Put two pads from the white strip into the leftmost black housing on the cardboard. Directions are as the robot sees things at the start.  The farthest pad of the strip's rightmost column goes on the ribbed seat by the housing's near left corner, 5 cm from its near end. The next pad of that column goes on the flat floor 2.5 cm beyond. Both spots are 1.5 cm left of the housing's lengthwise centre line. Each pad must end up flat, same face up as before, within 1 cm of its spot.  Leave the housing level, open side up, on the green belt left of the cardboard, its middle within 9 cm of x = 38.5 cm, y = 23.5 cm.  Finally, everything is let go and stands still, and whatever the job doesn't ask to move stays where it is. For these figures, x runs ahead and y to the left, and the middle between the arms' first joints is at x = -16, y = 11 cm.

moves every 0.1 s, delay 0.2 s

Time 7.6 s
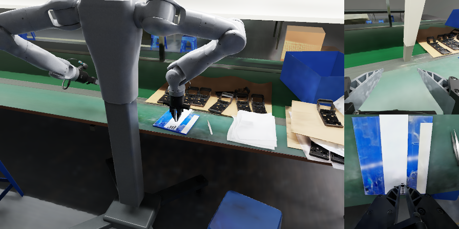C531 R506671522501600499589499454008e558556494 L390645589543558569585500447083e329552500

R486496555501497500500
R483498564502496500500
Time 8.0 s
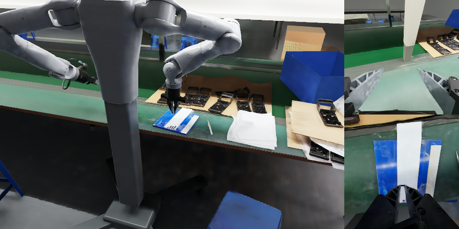C531 R502668539500600498590499456008e556559505 L390645589543558569585500447083e329552500

R481500568501495500500
R481500567501495500500
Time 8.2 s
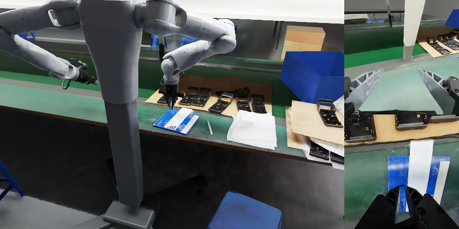C531 R499668552500600499591499459008e553562514 L390645589543558569585500447083e329552500

R480499568501496500500
R481500563501496500500
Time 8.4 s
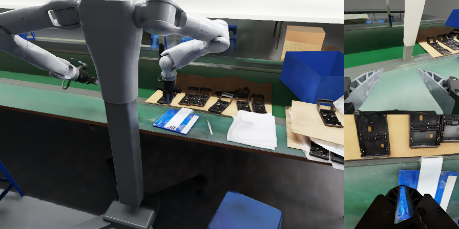C531 R497668562500600498592499461008e549563520 L390645589543558569585500447083e329552500

R481502561502497500500
R484506549
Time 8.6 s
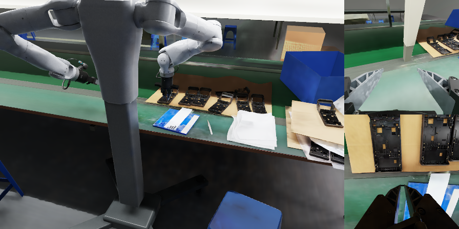C531 R493668578500600499593499464008e542565531 L390645589543558569585500447083e329552500

R486508540
R491509524
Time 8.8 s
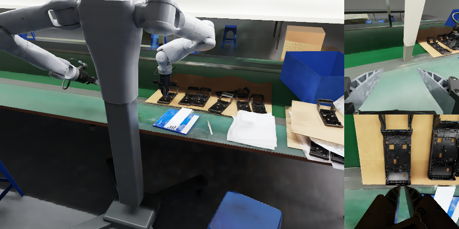C531 R490669589500600500594500466008e535566537 L390645589543558569585500447083e329552500

R493509513
R496506504
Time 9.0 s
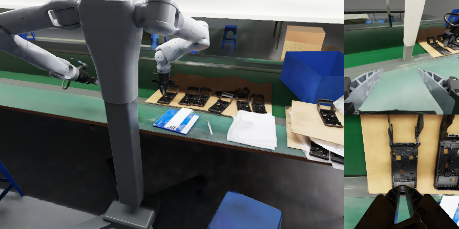C531 R488670596500600500594500466008e530567541 L390645589543558569585500447083e329552500

R498503501
hold
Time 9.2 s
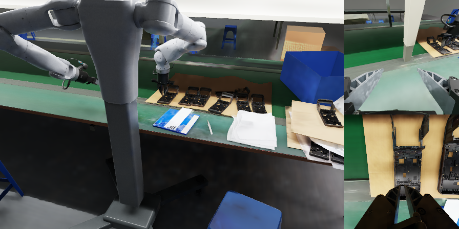C531 R487672598500600500594500466008e528568542 L390645589543558569585500447083e329552500

hold
hold
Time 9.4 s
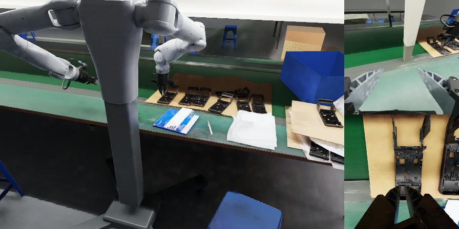C531 R487672598500600500594500466008e527568543 L390645589543558569585500447083e329552500

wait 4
R500503498
R500506497
R500510496499499500500
R501512497
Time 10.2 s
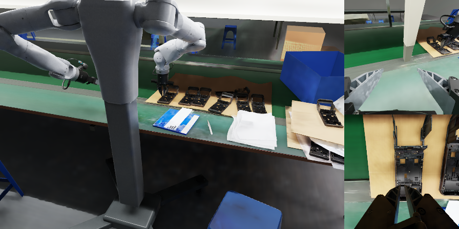C531 R487673598500600500594500466008e527569543 L390645589543558569585500447083e329552500

R500510498
R500507498
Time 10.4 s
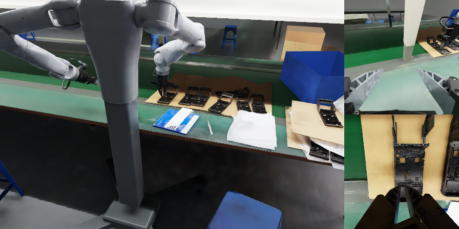C531 R487675598500600500594500467008e526570542 L390645589543558569585500447083e329552500

R500503499
hold
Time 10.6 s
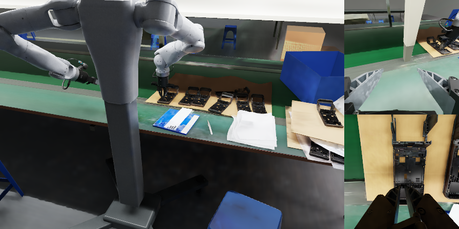C531 R487676597500600500594500467008e526571542 L390645589543558569585500447083e329552500

hold
hold
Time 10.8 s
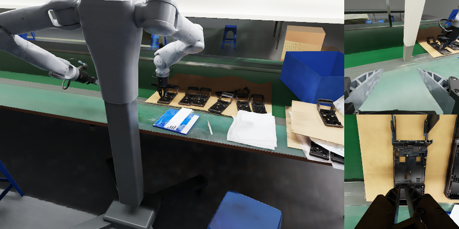C531 R487677597500600500594500467008e525571542 L390645589543558569585500447083e329552500

R500501500500500500514
R500500500500500500509
hold
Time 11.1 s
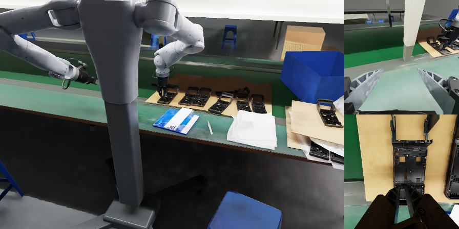C531 R487677597500600500594500467010e525571543 L390645589543558569585500447083e329552500

hold
hold
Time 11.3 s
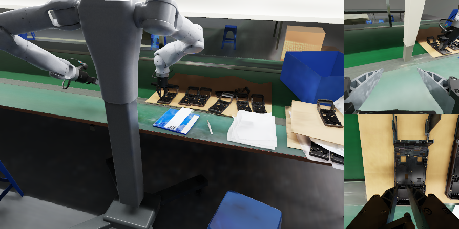C531 R486677597499600500594500467018e525571543 L390645589543558569585500447083e329552500

hold
R501497499
R501493499
R501485495
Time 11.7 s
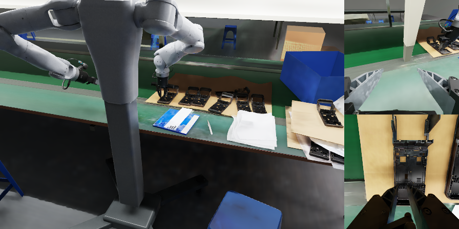C531 R486677597500600500594500467017e525571543 L390645589543558569585500447083e329552500

R501478491
R506478477
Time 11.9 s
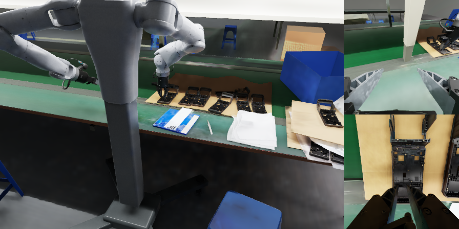C531 R487676596500600499594499467017e527570542 L390645589543558569585500447083e329552500

R509481464501502501500
R514489450500503501500
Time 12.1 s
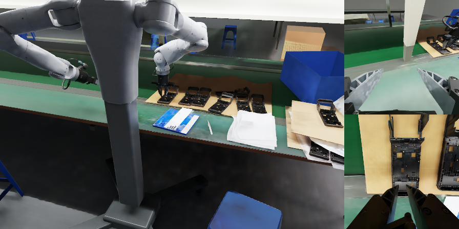C531 R488671593500600499594499467017e531568540 L390645589543558569585500447083e329552500

R516495443500503500500
R517499438499504500500
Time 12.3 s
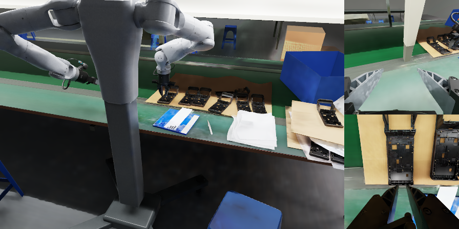C531 R490668585500600500594500466017e538566535 L390645589543558569585500447083e329552500

R516499437499504501500
R516500437499504501500
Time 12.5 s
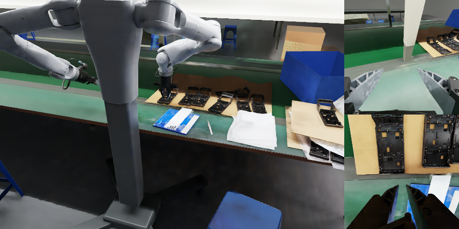C531 R493667574500600500593500463017e544565528 L390645589543558569585500447083e329552500

R516500437499504500500
R515500437499504500500
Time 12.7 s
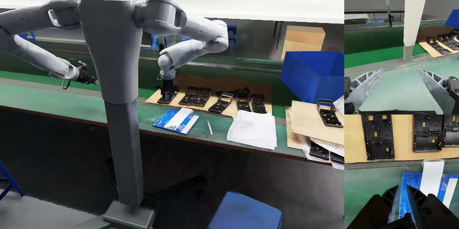C531 R496667561500600500592500461017e549563520 L390645589543558569585500447083e329552500

R515500437500504501500
R514504440499504501500
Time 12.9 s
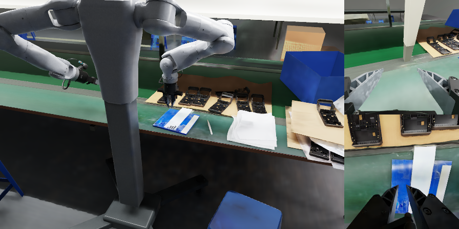C531 R499667549501600500591499459017e554561511 L390645589543558569585500447083e329552500

R514507443498504500500
R510512457
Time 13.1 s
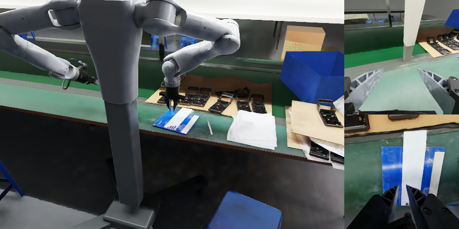C531 R502668538500600501590500457017e557559502 L390645589543558569585500447083e329552500

R507516466
R503514481
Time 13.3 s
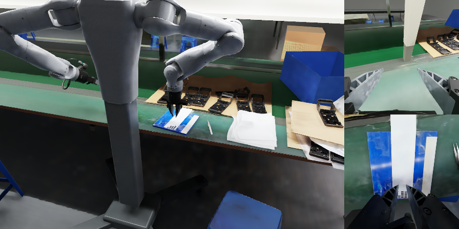C531 R504669528501600500589500455017e558558496 L390645589543558569585500447083e329552500

R502512490
R500506498
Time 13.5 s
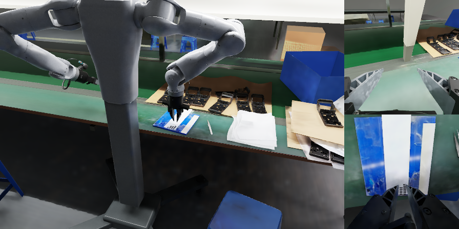C531 R505672523500600500589500455017e558558493 L390645589543558569585500447083e329552500

R499502500
R498500501
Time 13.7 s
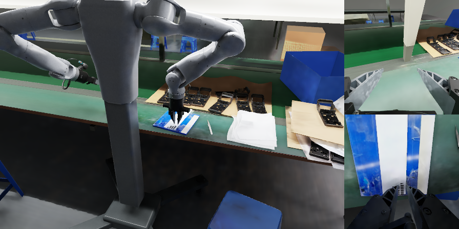C531 R506674520501600499589499454017e558558493 L390645589543558569585500447083e329552500

R498500501
R499500501
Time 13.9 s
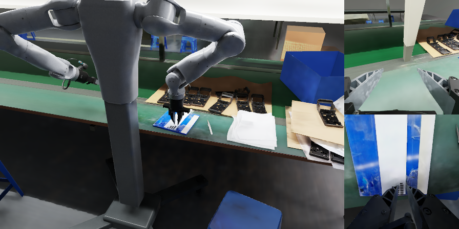C531 R506675520501600499589499454017e558558493 L390645589543558569585500447083e329552500

R499500501
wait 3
R499502501
R499504502501499501500
R499506502
R500506500
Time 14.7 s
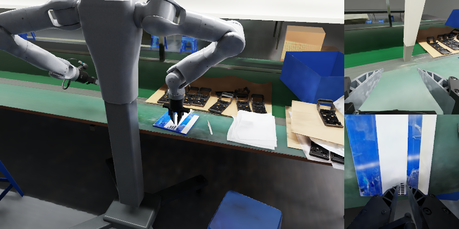C531 R505675521500600500589500455017e558559493 L390645589543558569585500447083e329552500

R500505499
R500504499
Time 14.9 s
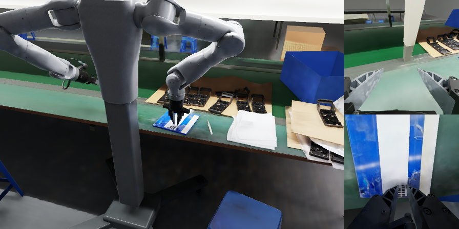C531 R505676521499600500589501455017e558559494 L390645589543558569585500447083e329552500

R501502499
hold
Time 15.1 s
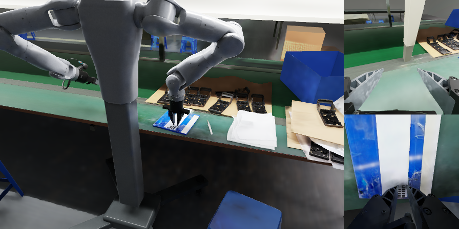C531 R505677521499600500589501455017e557560494 L390645589543558569585500447083e329552500

hold
hold
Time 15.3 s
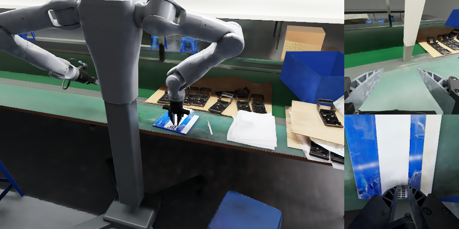C531 R505677521499600500589501455017e557560494 L390645589543558569585500447083e329552500

R500501499500500500495
R500501499500500500495
R500500500500500500495
R500500500500500500495
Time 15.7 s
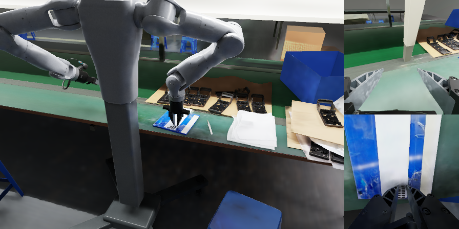C531 R505677521500600500589501455015e557560494 L390645589543558569585500447083e329552500

R500500500500500500495
R500500500500500500495
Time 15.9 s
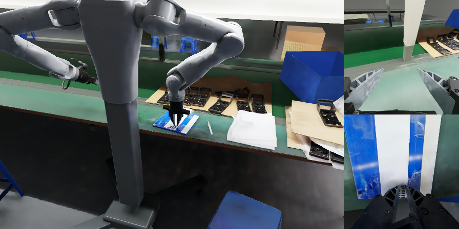C531 R506677521500600500589500455011e557560494 L390645589543558569585500447083e329552500

R499500500500500500495
R500500500500500500495
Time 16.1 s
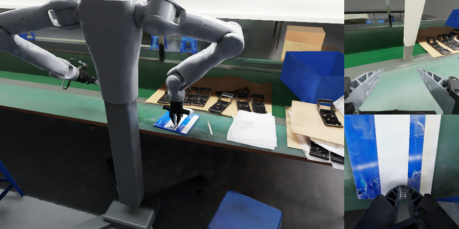C531 R506677521500600500589500455008e557560494 L390645589543558569585500447083e329552500

R500500500500500500495
R500500500500500500509
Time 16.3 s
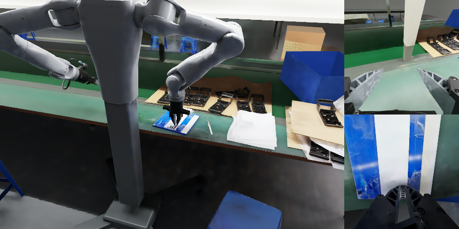C531 R506677521500600500589500455008e557560494 L390645589543558569585500447083e329552500

hold
hold
hold
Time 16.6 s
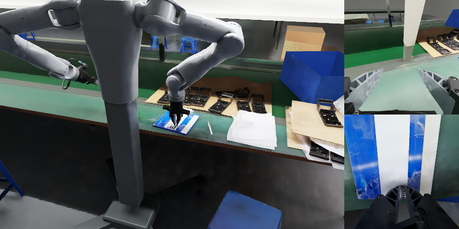C531 R506677521500600500589500455008e557560494 L390645589543558569585500447083e329552500

R500498500
R500496500
R500492500
R501488501
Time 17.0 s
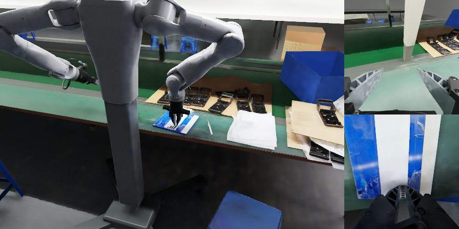C531 R505677521499600500589501455008e557560494 L390645589543558569585500447083e329552500

R501488502
R502490502
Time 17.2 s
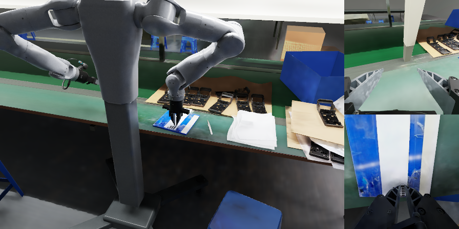C531 R505676520499600500590500455008e558559493 L390645589543558569585500447083e329552500

R502494502
R502497502
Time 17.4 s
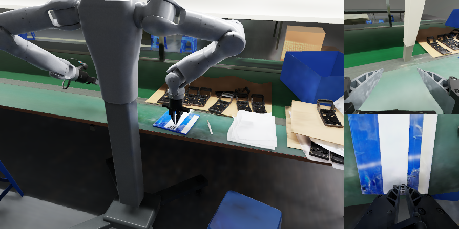C531 R505674520499600500590500455008e558558492 L390645589543558569585500447083e329552500

R501499502
R501499503
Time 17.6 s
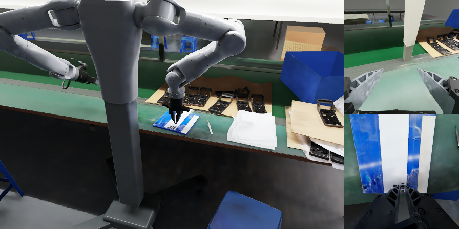C531 R505673520499600500589500455008e558557492 L390645589543558569585500447083e329552500

R501499502
hold
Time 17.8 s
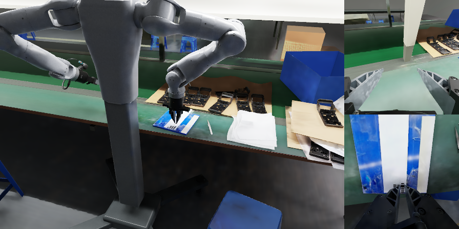C531 R505673520500600500589500455008e558557492 L390645589543558569585500447083e329552500

hold
hold
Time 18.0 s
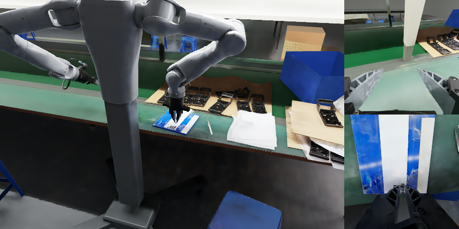C531 R506673520500600500589500455008e558557492 L390645589543558569585500447083e329552500

R499496503
R499492506
R496491520
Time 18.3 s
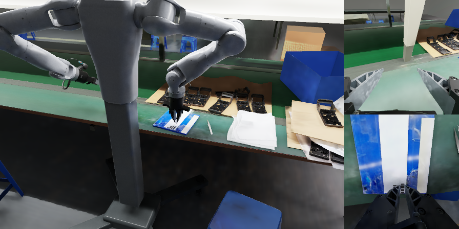C531 R506672521500600500589500455008e558557492 L390645589543558569585500447083e329552500

R494491532
R489494550501498500500
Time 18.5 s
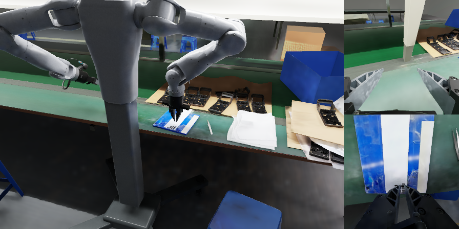C531 R505671522500600499589500455008e558557492 L390645589543558569585500447083e329552500

R487496560501497500500
R484498570502496500500
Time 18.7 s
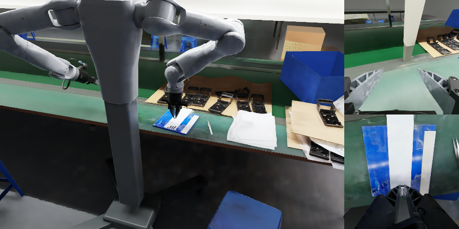C531 R504669526500600499589500455008e558557495 L390645589543558569585500447083e329552500

R484499572502496500500
R483500572502496500500
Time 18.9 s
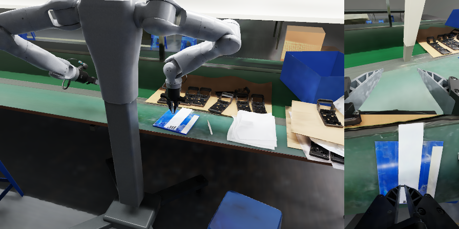C531 R502668541500600499590500457008e556560504 L390645589543558569585500447083e329552500

R483499571501496500500
R483499570501496500500
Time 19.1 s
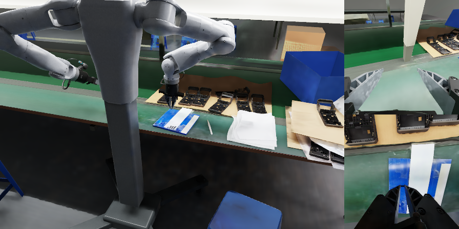C531 R499668554500600499591500459008e552563513 L390645589543558569585500447083e329552500

R483499571501496500500
R483501568501496500500
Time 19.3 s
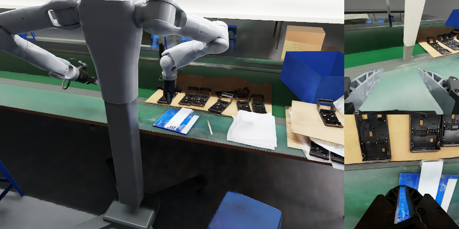C531 R497669564500600499592500461008e549564520 L390645589543558569585500447083e329552500

R483502566501497500500
R485507553
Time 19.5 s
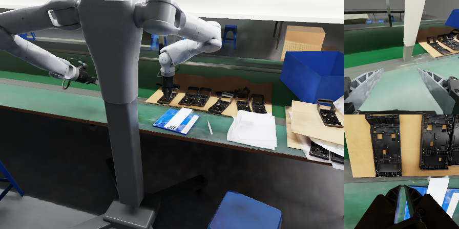C531 R494669581500600499593500464008e541566531 L390645589543558569585500447083e329552500

R487510543
R491512525
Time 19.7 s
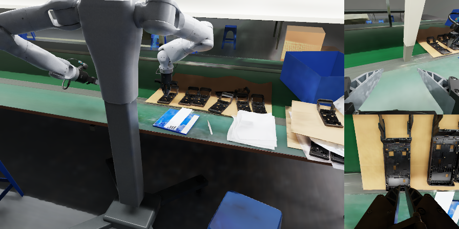C531 R492669593500600499594500466008e533567538 L390645589543558569585500447083e329552500

R494512513
R497508504
